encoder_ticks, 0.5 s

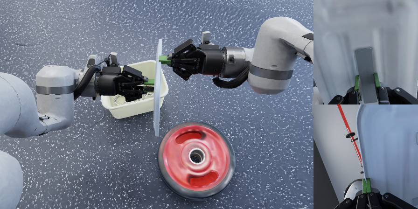R joints 54 -7 -45 -131 92 100 -20, 482 16 441, 0 100 1, -28 1 -96, 1. L joints -1 1 2 -138 -89 89 35, 456 46 343, -1 -100 -1, 26 -1 96, 27. Camera 53 14 957, 48 2 -88, 4 -100 0
2667,1971,1532,554,3100,3188,1818,1,2040,2059,2072,474,1040,3065,2450,27

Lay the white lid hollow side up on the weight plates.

2641,1902,1545,498,3042,3247,1840,0,2068,2076,2094,491,1081,3039,2452,48
